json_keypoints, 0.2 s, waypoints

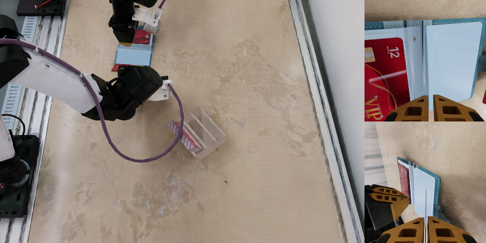R 280 -39 46, 8 86 -51, -6 -51 -86, 0. L 247 76 34, -2 -26 -97, -11 -96 26, 0. Camera 382 -537 753, 2 44 -90, 100 -3 1
{"right": {"points": [270.3, -141.3, 106.9, 280.8, -33.4, 54.6, 279.5, -43.6, 37.1]}, "left": {"points": [249.5, 107.0, 150.3, 245.5, 66.3, 37.1, 247.6, 85.5, 31.9]}}

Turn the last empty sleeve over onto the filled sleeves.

{"right": {"points": [264.2, -149.4, 109.0, 274.7, -42.0, 55.5, 273.4, -52.3, 38.4]}, "left": {"points": [249.1, 107.1, 150.6, 243.7, 67.5, 37.0, 245.7, 86.7, 32.0]}}
